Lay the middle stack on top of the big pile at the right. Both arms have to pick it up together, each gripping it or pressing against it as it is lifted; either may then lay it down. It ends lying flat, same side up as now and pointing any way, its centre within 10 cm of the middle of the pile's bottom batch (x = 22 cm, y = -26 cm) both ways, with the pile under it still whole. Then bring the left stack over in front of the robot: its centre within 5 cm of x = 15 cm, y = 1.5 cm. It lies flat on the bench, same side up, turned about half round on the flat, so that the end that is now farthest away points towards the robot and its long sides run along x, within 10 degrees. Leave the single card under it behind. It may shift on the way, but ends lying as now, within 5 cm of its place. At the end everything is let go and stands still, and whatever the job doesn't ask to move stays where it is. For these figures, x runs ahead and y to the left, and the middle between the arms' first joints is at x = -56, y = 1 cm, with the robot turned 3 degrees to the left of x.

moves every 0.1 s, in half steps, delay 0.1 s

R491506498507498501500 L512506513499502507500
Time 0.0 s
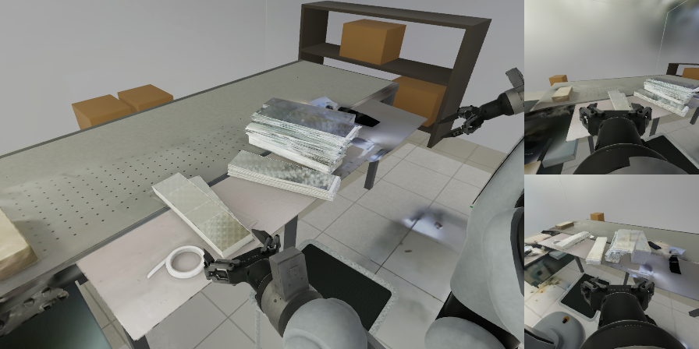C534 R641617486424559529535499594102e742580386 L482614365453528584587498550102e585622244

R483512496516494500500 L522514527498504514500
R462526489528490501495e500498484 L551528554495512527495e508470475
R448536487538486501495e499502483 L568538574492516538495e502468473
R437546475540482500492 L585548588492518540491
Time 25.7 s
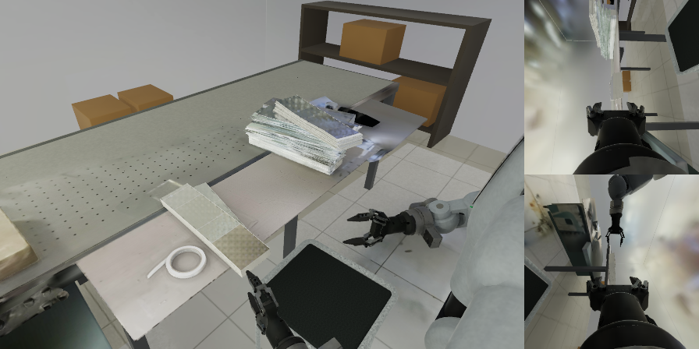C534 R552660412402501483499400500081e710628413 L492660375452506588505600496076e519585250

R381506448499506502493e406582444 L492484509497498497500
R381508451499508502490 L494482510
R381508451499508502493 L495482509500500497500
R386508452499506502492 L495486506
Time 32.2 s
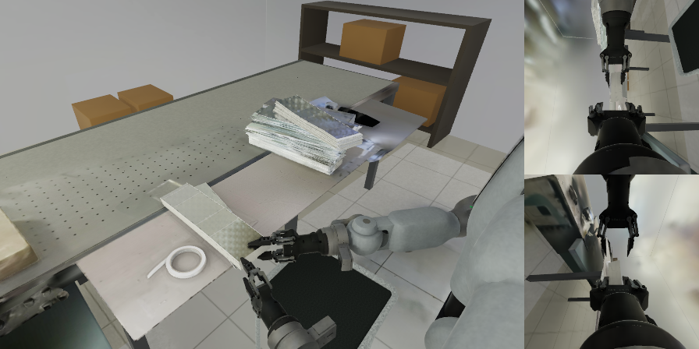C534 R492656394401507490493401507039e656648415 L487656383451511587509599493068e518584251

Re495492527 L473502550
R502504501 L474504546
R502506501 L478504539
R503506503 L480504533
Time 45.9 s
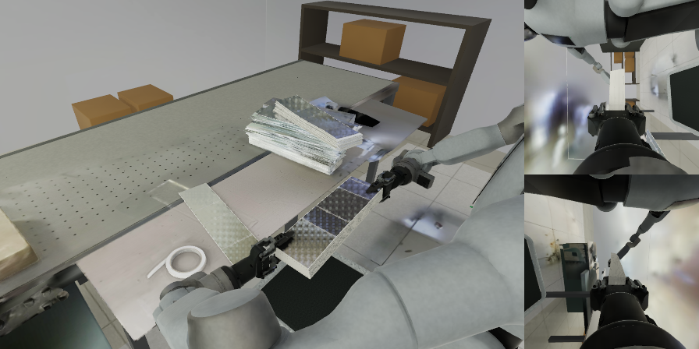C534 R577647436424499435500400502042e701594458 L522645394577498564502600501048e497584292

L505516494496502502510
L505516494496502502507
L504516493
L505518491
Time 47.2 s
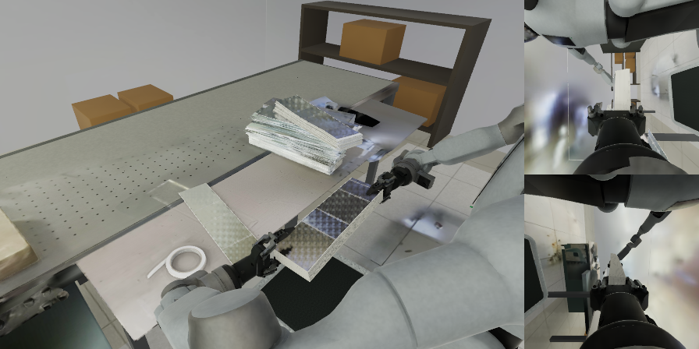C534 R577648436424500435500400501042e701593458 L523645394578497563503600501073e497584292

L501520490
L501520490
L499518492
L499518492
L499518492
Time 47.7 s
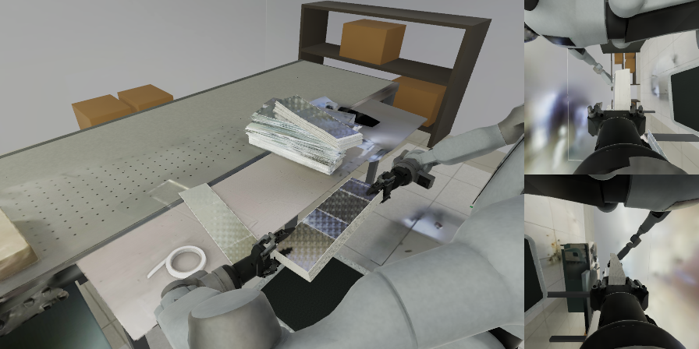C534 R577647436424499435500400501042e701593458 L523645394578498563502600501073e497584292

L498514493
L498512496
L500510497
L501510498
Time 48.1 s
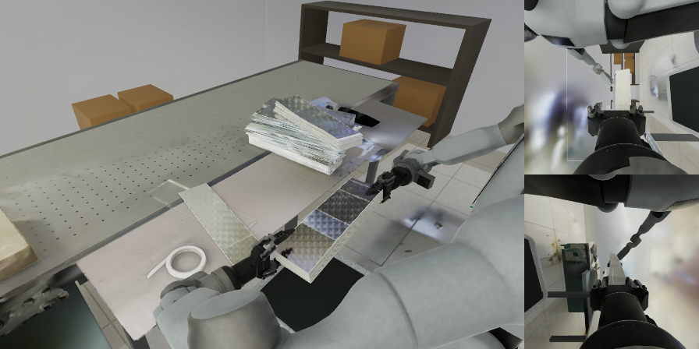C534 R577648436424500435499400501042e701593458 L522646393578499563502600500073e497584291

L501510498
L501510498
L500510497
L500510497
L501508498
L504506498
L504506498
L503506497
L504506498
L504506498
L504506498
L504506498
L504506498
L503504497
hold
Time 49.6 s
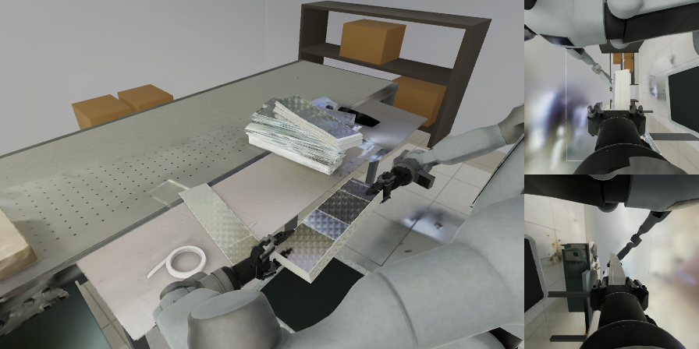C534 R577648436424500435499400501042e701593458 L522646393578499563501600500073e497584292

hold
hold
L500502500500500500529
L500502500500500500529
L500500500500500500521
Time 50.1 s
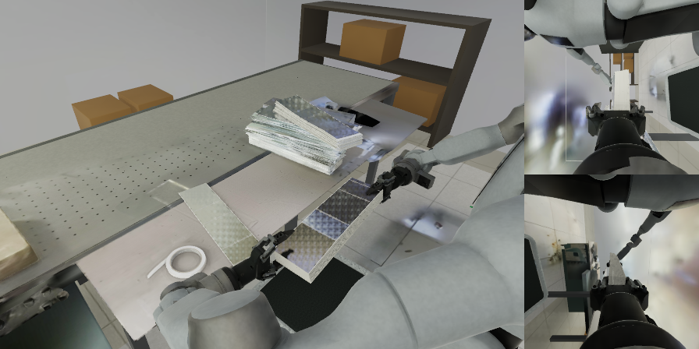C534 R577648436424500435499400501042e701593458 L523647393578499563501600499096e497584292

L500500500500500500506
hold
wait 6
L501500493500496500500
L502500486500492500500
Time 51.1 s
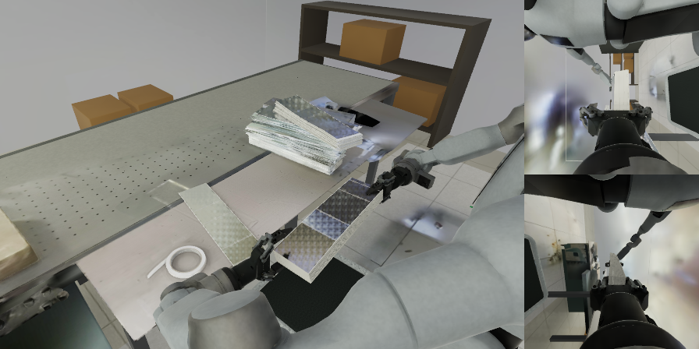C534 R577648436424500435499400501042e701593458 L523647393577499563501600499101e498584289

L508498470500482500500
L513496461503476500500
R500500500499500502490e488488514 L520496443501470498500e528464406
Re487484515 L522494440501466498500e535460404
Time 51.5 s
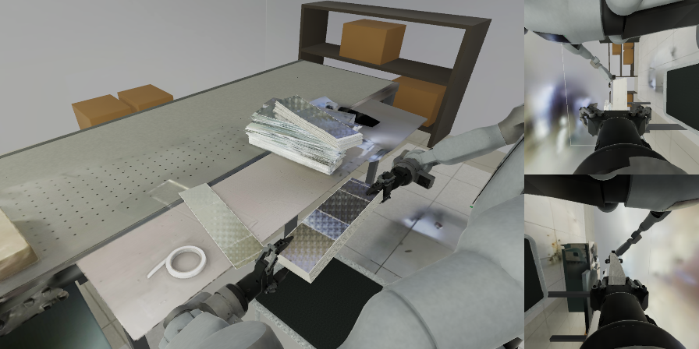C534 R577647435424499435500400502042e701593458 L523647385565500576500600500101e502580275

R502504504500508500490 L521494439500468497500
R506508508501516498490 L517492446500470497500
R510508506500524497490 L508490454500472497494
R513510500500528497490 L502492457501474498494
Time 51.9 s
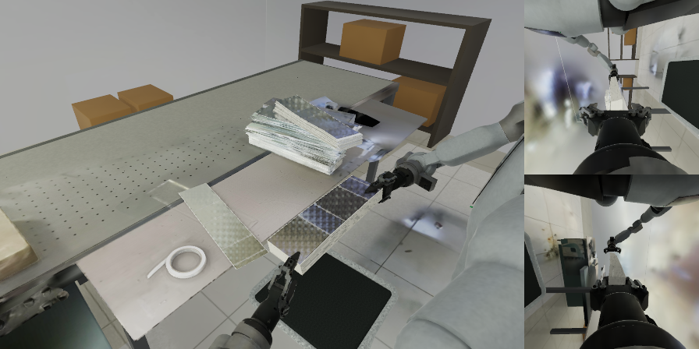C534 R576647437417497444502400502043e703589458 L524647374545500589501600500100e509572260

R511510499500532497490 L497492466500476500489
R510510498500534497490 L492496469497478497492
R505508497500536497490 L489498482493480499488
R501508496498534496490 L488504490490482499492
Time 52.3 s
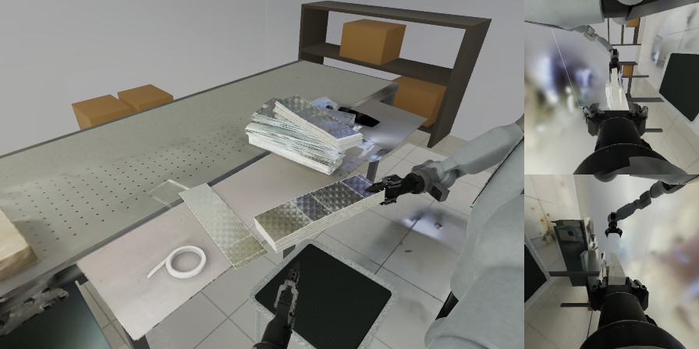C534 R577647440405497468502400501043e709584456 L521647368530503595501600497088e515567252

R494510495498534496490 L487504502487484500487
R491510495500534497490 L487508510483486499490
R484510497501534498490 L484506518482486500485
R475510495501532498490 L484508525479486500490
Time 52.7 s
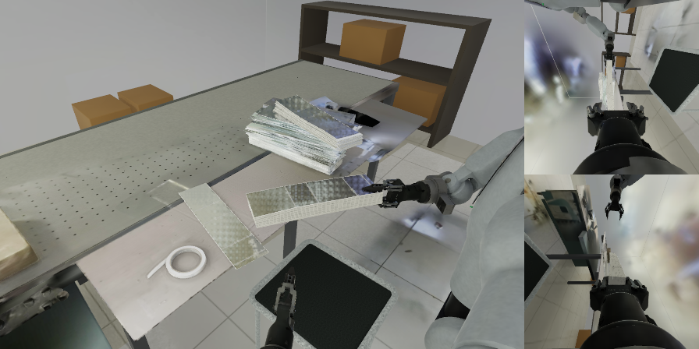C534 R574649444400499496501400501043e711585454 L517650368518515597502599484072e519563247

R464508496498532499490 L488512532476488500485
R459504499500532500490 L489512538474490499489
R452504504503532500490 L491514542473490501484
R447500507502532501490 L491514542473488501489
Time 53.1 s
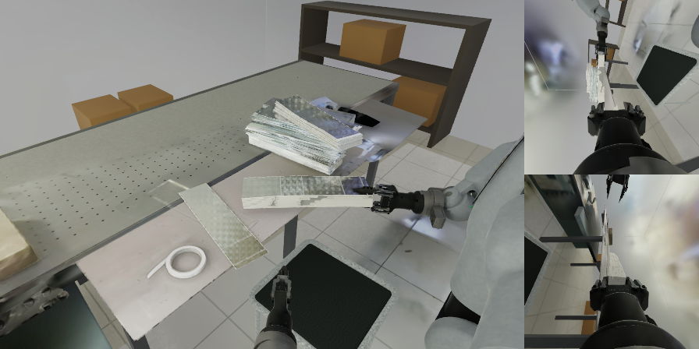C534 R567652447403501523499400501043e707596452 L514656374510535593505593464055e522561244

R439498513502534501490e466600466 L493512542472488499485
R433498517503534503490e465616446 L493514542472490499490
R431496522505534504490 L494514544473492498485
R430498527505532504490 L492516543472490499490
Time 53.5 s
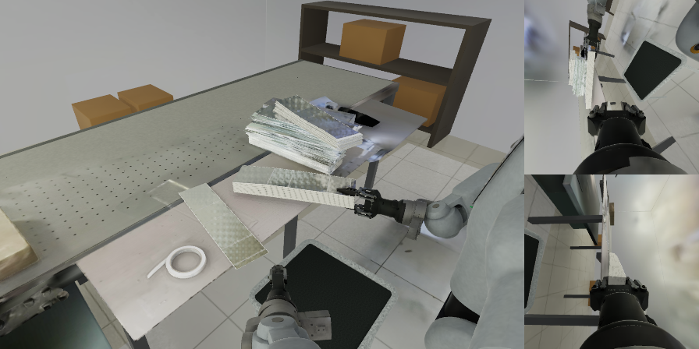C534 R554654451411502546499400501043e700617440 L511662381502556583510583445038e520563246

R450510534502532504490 L489514543473490501485
R464522533503526500490e454592372 L492514543473490501489
R476528516504516498490 L489518543472490499484
R485530505504508501490 L491516542472490499490
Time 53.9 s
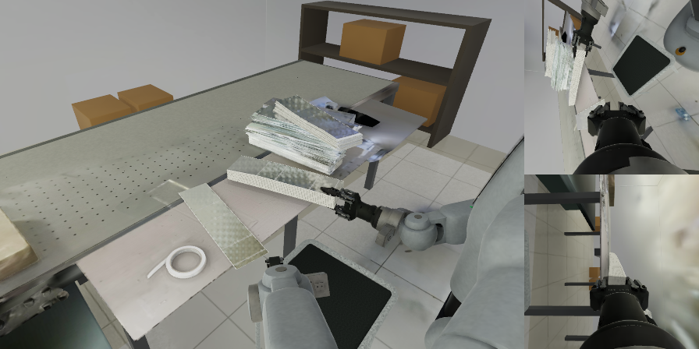C534 R546658456421502562501400504043e694638416 L509667388496573568516568428020e513568255

R493526502506502500490e489520448 L487516539473490501488
R496524499e496518444 L483516538476490500493e460540568
R500522497 L484514531479492500494e471538559
R501520498504498495490 L486512525483492499500
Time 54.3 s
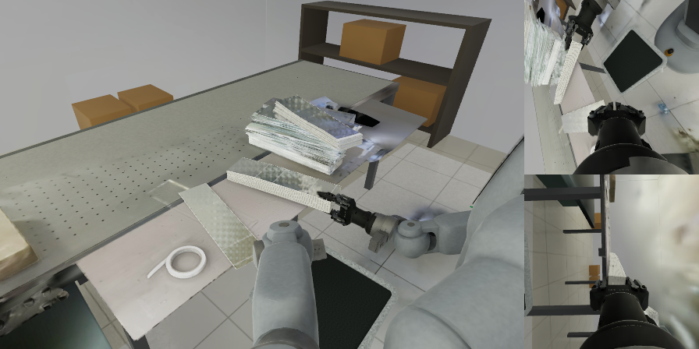C534 R545662457422500563502400502042e692643406 L507671395492584553521554418006e504574267

R500516497502498494490e501508459 L489508517489494501494
R501514496502498494490e499510446 L490502512493496502500
R502514494 L492500506
R501514496 L495498506
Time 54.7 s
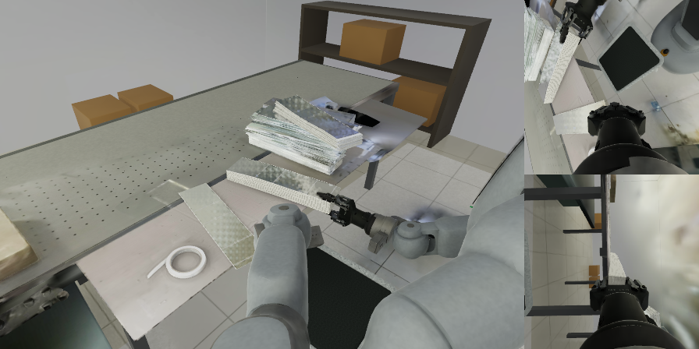C534 R545663457422499562502400502042e691644400 L506673397491588547523548415000e502577274

R500514494 L496498502
R500514494 L496496502
R500514494 L496496502
R500514494 L497496503
R501512496 L497496503
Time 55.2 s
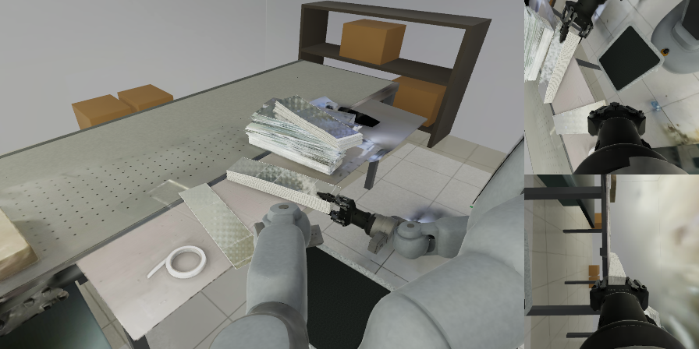C534 R544663457422499562502400501042e691644399 L506673397491588547523548415000e501577274

R501512496 L496496502
R501510496 L496496502
R501512496 L497496503
R501512496 L497496503
R501512496 L496496502
R501512496 L496496502
R501510496 L497496503
R501510496 L497496503
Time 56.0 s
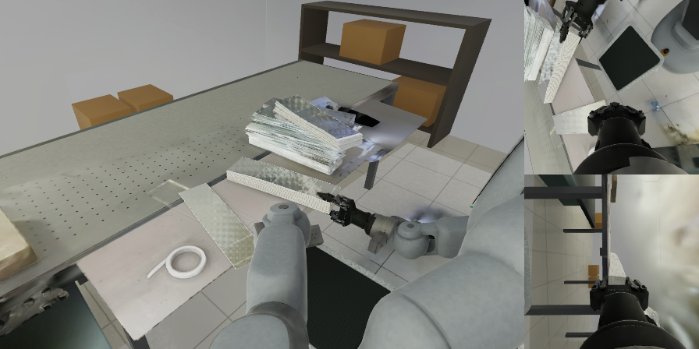C534 R544663457422499562501400500042e691644399 L506673397491588547523548415000e501577274

R500510497 L496496502
R500510497 L496496502
R501510496 L497496503
R501510496500500497523 L497496503
R500510497500500497523 L497496503
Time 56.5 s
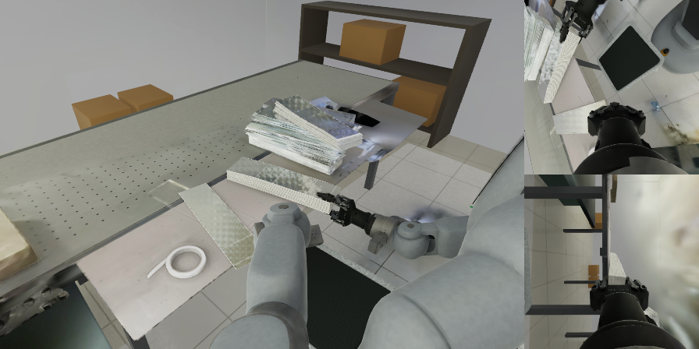C534 R544663457422499562501400500044e691644399 L506673397491588547523548415000e501577274

R500510497498500499520 L497496503
R501504498498500499506 L496496502
L497498500
hold
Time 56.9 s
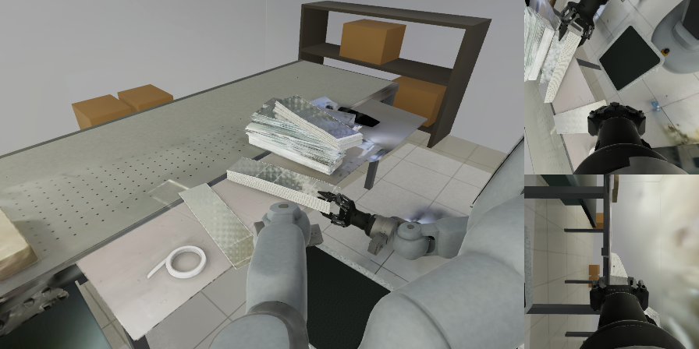C534 R544663457422500562500400500064e692644400 L505673397491588547523548416000e501577275

R501504498
R511504499500496500500 L491500511
R521502500500492500500 L485500521
R531502503498490499500e537482487 L478500531
R533498505500488500500e540480484 L476500535
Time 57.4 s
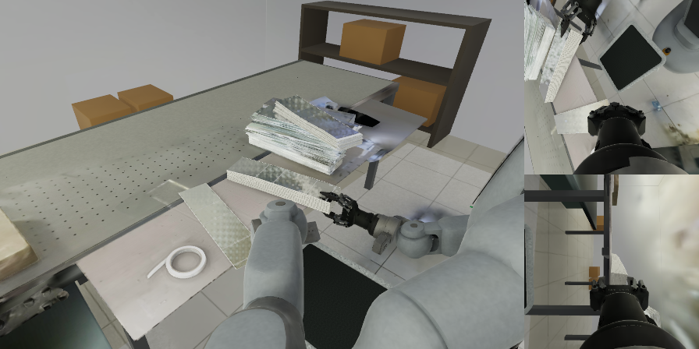C534 R547664456418500558500400501064e696641400 L503673400491588547523548416000e500578277

R536500507500490500500 L474500533
R536500507500490500500 L474498530
R529500503500490500500 L478500526
R524500502501492498500 L481500523
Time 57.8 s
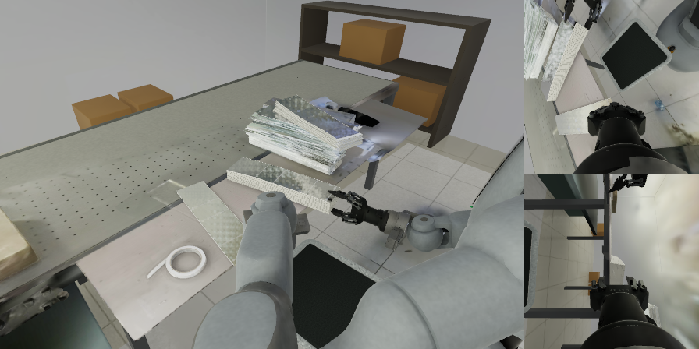C534 R554664457414500552501400501064e703638400 L499673407491587548523548416000e499579282

R514500502500496500460 L490500512
R506500500500498500460 L496498505
R500500500498500499460
R500504500498500499460
